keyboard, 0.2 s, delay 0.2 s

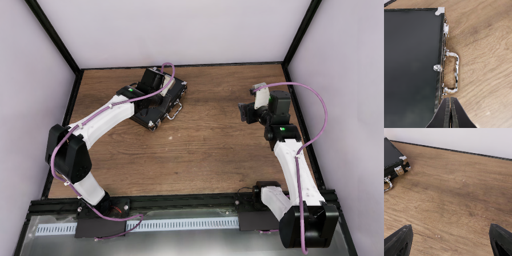R 208 691 492, -26 52 82, 95 0 30, 70. L -120 737 550, 26 78 57, 87 7 -49, 0. Camera 923, -1 87 49, 100 1 0

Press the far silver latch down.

L> a4 r4 s3
